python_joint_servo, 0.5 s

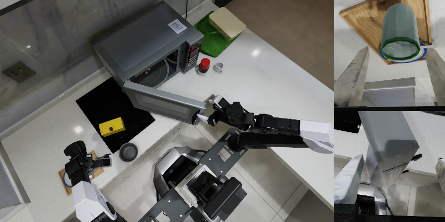R joints 30 65 -39 9 -19 14, 244 -239 242, 83 12 -54, 14 -99 -1, 89. L joints -4 135 -105 53 15 116, 425 355 86, 17 29 -94, -87 49 -1, 68. Camera 164 69 926, 26 -23 -94, -66 -75 0
right.servo_j([0.528, 1.135, -0.674, 0.164, -0.327, 0.236])
right.gripper.move(0.089)
left.servo_j([-0.078, 2.351, -1.833, 0.926, 0.254, 2.023])
left.gripper.move(0.068)

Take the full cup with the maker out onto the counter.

right.servo_j([0.166, 1.136, -0.528, -0.097, -0.144, 0.090])
right.gripper.move(0.090)
